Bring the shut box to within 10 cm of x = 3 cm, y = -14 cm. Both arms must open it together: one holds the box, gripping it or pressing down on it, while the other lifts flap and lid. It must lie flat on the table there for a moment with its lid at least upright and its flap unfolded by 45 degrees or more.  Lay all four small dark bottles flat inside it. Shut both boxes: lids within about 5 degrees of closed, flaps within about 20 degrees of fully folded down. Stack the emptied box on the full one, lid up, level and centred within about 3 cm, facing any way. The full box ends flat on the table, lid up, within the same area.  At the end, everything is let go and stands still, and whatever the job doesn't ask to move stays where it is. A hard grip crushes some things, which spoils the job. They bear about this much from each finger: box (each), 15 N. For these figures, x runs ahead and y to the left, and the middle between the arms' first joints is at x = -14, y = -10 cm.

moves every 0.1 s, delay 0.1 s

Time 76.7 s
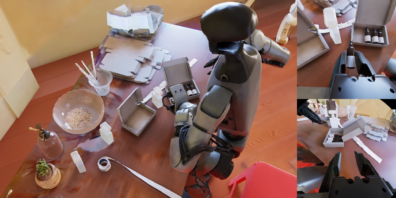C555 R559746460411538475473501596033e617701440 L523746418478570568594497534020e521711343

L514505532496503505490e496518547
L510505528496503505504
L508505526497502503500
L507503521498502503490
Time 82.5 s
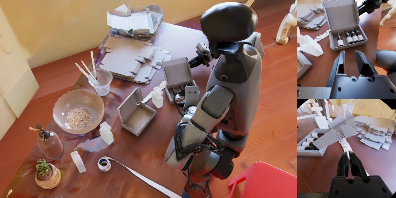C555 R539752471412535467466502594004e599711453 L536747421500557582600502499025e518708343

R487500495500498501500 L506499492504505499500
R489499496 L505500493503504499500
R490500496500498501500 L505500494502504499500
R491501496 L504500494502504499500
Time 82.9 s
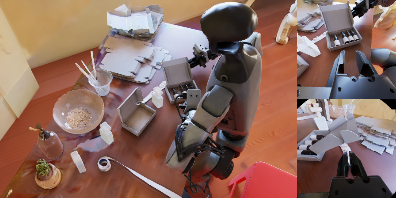C555 R536752470413535466465502594004e597712453 L538746419506553585600500493025e518705339

R490500496 L504501493501503499500
R492500497501498500500 L504501493501503499500
R493499497 L503501495
R494498498 L501502497
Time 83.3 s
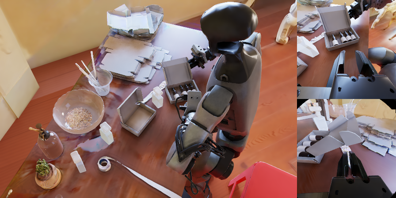C555 R534753469413535466464502593004e597712453 L539745417510551586599499489025e518704338

R496498499 L501502498
R496498499 L501502498
R496498499 L501501498
R496498499
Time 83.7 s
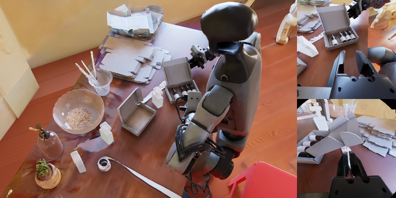C555 R533753469413535465464502593004e596712453 L540746417510551586599499489025e518703338

R497499499
hold
hold
hold
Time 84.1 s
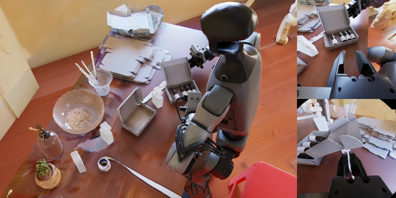C555 R533753468413535464463501593004e596712453 L540746416510551585599499489025e518703338

hold
R501495497
R502490494500501500500
R503479490499499500500
R501470489499497501500
R501466485499496502500
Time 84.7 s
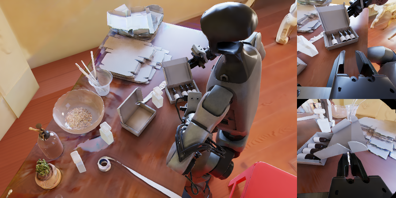C555 R534749466414536464462502592004e601710452 L540746416510551585599499489025e518703338

R502467482500496502500
R504472475500497502500
R505476472
R505482470500499501500
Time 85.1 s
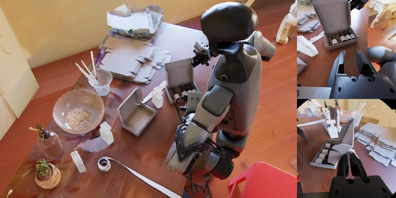C555 R536740458416536460457502590004e609705451 L540746416510551585599499489025e518703338

R506487472501500499500
R506495474503501498500
R506500473503501497500
R506507472502503497500
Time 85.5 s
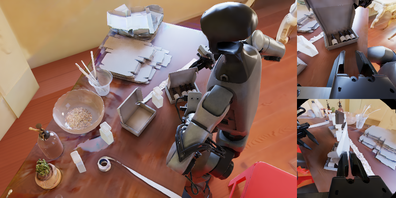C555 R538737449416538461458501591004e615701446 L540746416510551585599499489025e518703338

R507512471502505496500
R507520473502507496500
R507524475502507495500
R505526480501507496500 L498504512500500501482
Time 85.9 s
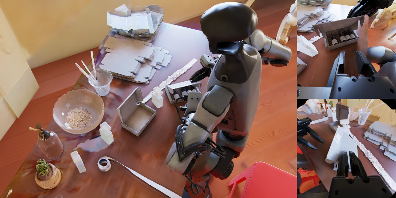C555 R540741440415542468465501594004e618701439 L540746416510551585599499489025e518704338

R506528484501507495500 L497508525500500501482
R505524490500505496500 L495514526500499501491
R504520493500503497500 L494518519
R503515495e497505492 L494520509
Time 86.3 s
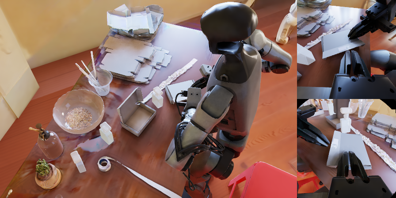C555 R541749437415546475472500596004e617703433 L540748424510550586599500488004e518709343

R502510495e497505492 L496518506
R503506496 L495516506
R505506497 L496514508
R505506498499500497500 L494510511
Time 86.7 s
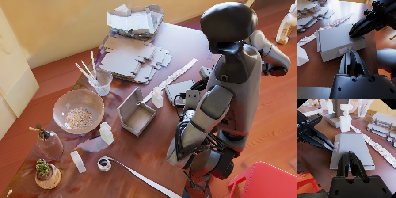C555 R540751436414545477473499596004e616705432 L539755426510551585599499489004e519712346

R505506498499500497500 L494507513
R505506498499500497500 L494503511
R505506498499500497500 L495501507
R504499497 L495490493499492500521
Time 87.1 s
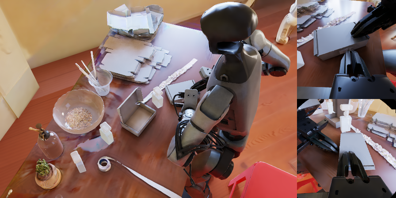C555 R540751436414544476473499596004e616704432 L539757428510551586599500488004e520714348

R503492497498498499500 L495480482498484499521
R507485501499497500500 L485476476499480499512
R509479506499497502500 L477479477499482498500
R506476508499499504500 L474484482500485499500
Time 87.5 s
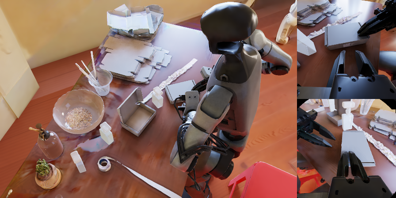C555 R543751436416548474471501596004e617702432 L536753421496554584600500505024e521711342

R506475515499499506500 L472486484501486498500
R509475522499499506500 L469488484501486499500
R511475527499499506500 L463490481500485499500
R513477532499499506500 L463489482501485499500
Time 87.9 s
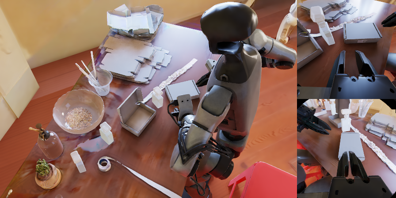C555 R548745441416547471468502595004e620697435 L526749414483556581598499521024e521703336

R514477535500499506500 L462490481500484498500
R515478537500500505500 L462490481500484499500
R515477537500500505500 L462490481500484499500
R516477539501500505500 L462491481500484499500
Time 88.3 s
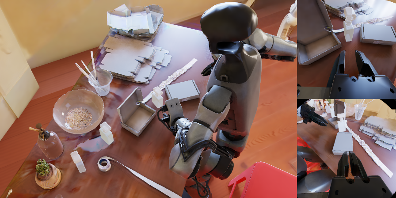C555 R554740451416545468466503594004e621694440 L513747406469558576593499538024e520695332

R515477538501500506500 L463492482500484499500
R508483527501500505500 L461495482500484499500
R502488515502501505500 L459497482500484500500
R499492507502501504500 L456497482499484500500
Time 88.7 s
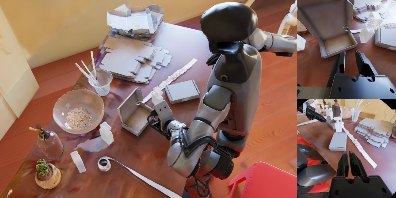C555 R559735460416542467465504593004e621692444 L502745399458559569584498554024e519689330

R498492505502501503500 L467497488500489500500
R498493505502501503500 L467499490500489500500
R497493505502501503500 L467501492500489501500
R497494503502500503500 L465501492499488501500
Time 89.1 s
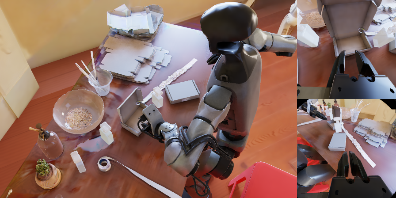C555 R559735461415542467465503594004e621692444 L491745395450561562576498564024e518687331

R498496502 L470502493499490501500
R499498501 L477501494499492501500
R499499501 L481502498499492501500
L483503501499492501500
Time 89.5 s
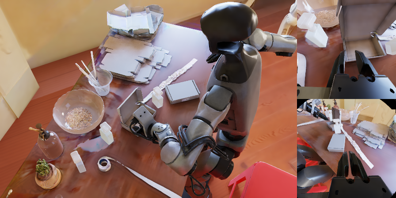C555 R559733462414540468465501594004e621692444 L483747393444562555569499572024e517689332

L484503502499492501500
L486502500499493501500
L487501500500494501500
L488501501500494501500
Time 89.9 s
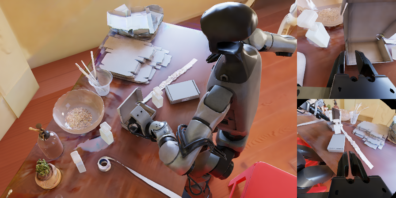C555 R558733462414540468465500594004e621692444 L481749394441563550564499577024e516692333

L487500502500494501500
L487500502500494501500
L489499501500496502500
L491498500500497502500
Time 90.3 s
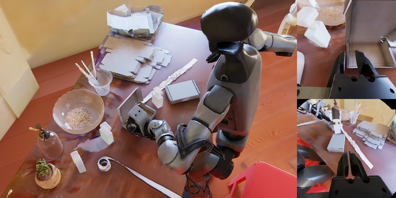C555 R558733462414540468465500594004e621692444 L479750394438563547560499580024e516694334

L492496500
L493496500
L493496500
L493496501
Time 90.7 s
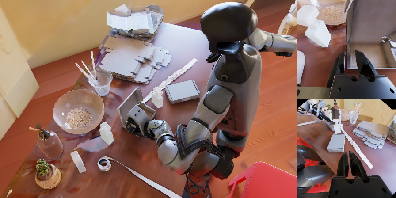C555 R558733462414540468465500594004e621692444 L478750394438563546559500581024e516695335

L494497501
L497498500
hold
hold
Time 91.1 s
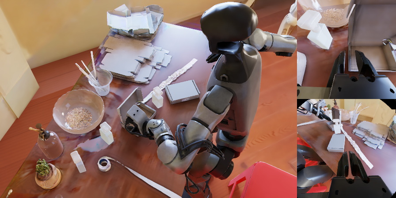C555 R558733462414540468465500594004e621692444 L477749394436562546559500581024e515695335

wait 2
L503502497500499500500
L506504495500498500500
L505508496
L503510499
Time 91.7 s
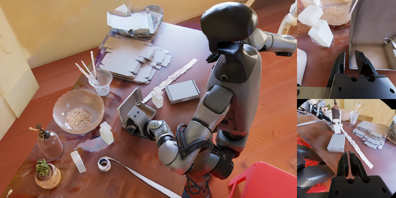C555 R558733462414540468465500594004e621692444 L478750393436563544557500582024e516695335

L501513500
L501513500
L501509500
L501505500
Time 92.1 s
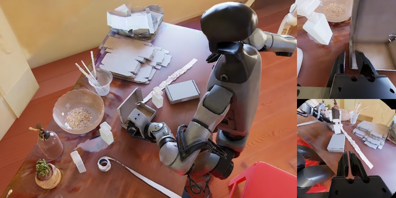C555 R558733462414540468465500594004e621692444 L478754393435562544556500583024e517698335

L502502500499501500482
L502502501500501500482
L503502501500501500491
L502501501
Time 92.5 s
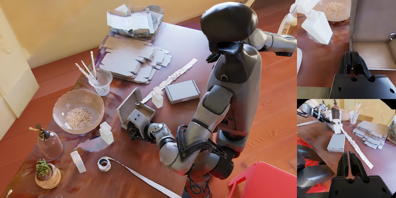C555 R558733462414540468465500594004e621692444 L478754393435562544556500583005e517698335

L502502500
L502502500
L502502500500500499507
L502502500
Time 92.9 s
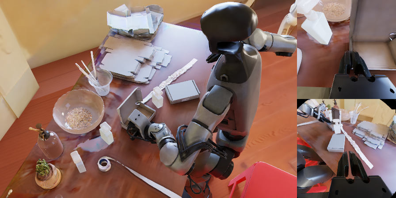C555 R558733462414540468465500594004e621692444 L478754393435562544557500583005e517698335

L502492499
L503482497
L502463497500505500500
L500450498501509501500
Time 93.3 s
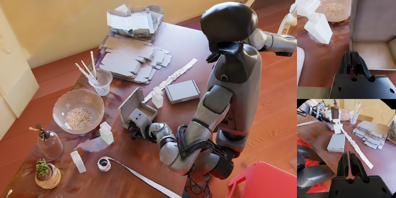C555 R558733462414540468465500594004e621692444 L479751392436563545558501581005e517694334

L501443500501513500500
L503442503503514499500
L507448509503515499500
L511453515504515500500
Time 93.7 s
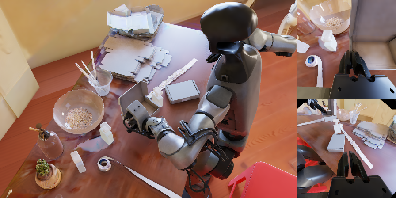C555 R558733462414540468465500594004e621692444 L479734390444564552570503572005e516675331

L518469526504514500500
L523482531502512500500
L522493528502510500500
L521495525500509501500
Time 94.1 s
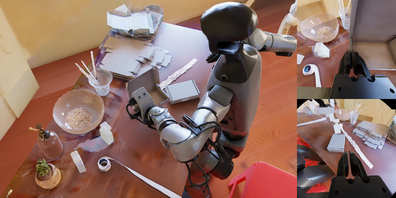C555 R558733462414540468465500594004e621692444 L486725398455563564581498559005e517668332

L521497526499510502500
L521496527500510502500
L521498525498510503500
L523499525498510503500
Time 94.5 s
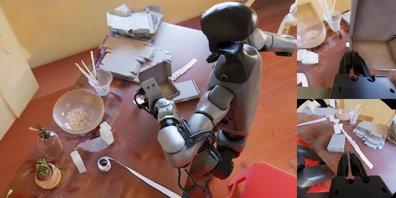C555 R558733462414540468465500594004e621692444 L495724408463562569587497549005e514678333

L523499524499509501500
L524503521497508500500
L525502524498508500500
L525502523498507500500
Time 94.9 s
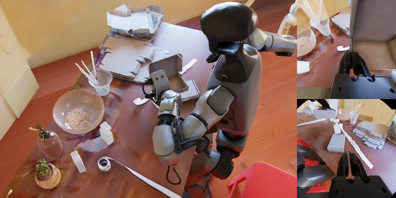C555 R558733462414540468465500594004e621692444 L503723418470561573592499538005e509689340

L524503520498503501500
L525503521
L524501521
L524503520
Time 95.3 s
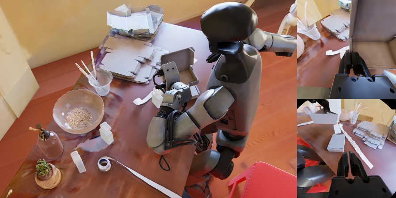C555 R558733462414540468465500594004e621692444 L513723427475561575594498533005e505699353

L524505521497499501500
L521505518
L511516512498498501500
L505527508
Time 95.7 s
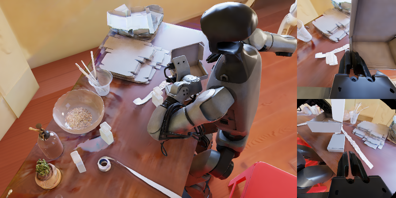C555 R558733462414540468465500594004e621692444 L523725434476563574595498533005e506707366

L499531506
L494527503e506506489
L493522502
L494517502
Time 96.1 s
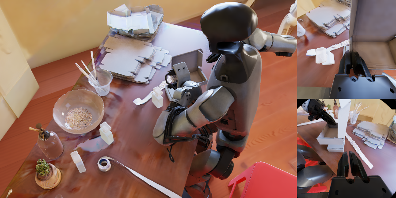C555 R558733462414540468465500594004e621692444 L523736435474564573594499534005e510711364

L496513501
L496510501
L497507501
L497505502
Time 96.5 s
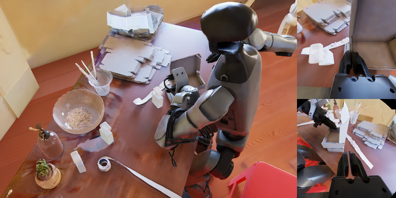C555 R558733462414540468465500594004e621692444 L522742435474564573594499534005e511712362

L497504501
L497504501
L497504501
L497504501
